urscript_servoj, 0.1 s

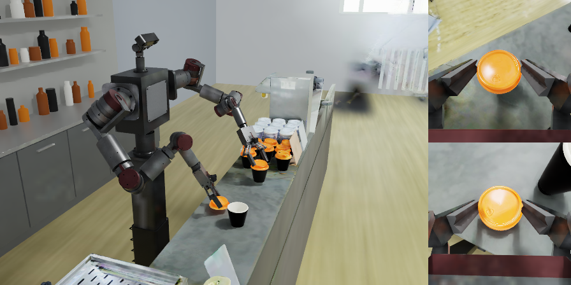R joints 133 -66 -113 -102 34 98 22, 435 -222 40, 46 21 -86, 41 -91 0, 73. L joints 22 72 -10 -89 -36 66 -61, 540 96 112, 54 -34 -77, -53 -85 0, 74. Camera 939 -1679 884, -32 88 -34, 94 34 0
servoj([2.3170, -1.1499, -1.9738, -1.7734, 0.5999, 1.7101, 0.3903]) # right
rq_move(28) # right
servoj([0.3774, 1.2642, -0.1782, -1.5525, -0.6250, 1.1544, -1.0637]) # left
rq_move(27) # left

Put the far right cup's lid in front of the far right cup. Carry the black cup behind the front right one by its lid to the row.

servoj([2.2286, -1.0339, -1.8988, -1.8448, 0.6305, 1.7074, 0.4254]) # right
rq_move(46) # right
servoj([0.3358, 1.4072, -0.1733, -1.3656, -0.6898, 1.0685, -0.9456]) # left
rq_move(48) # left
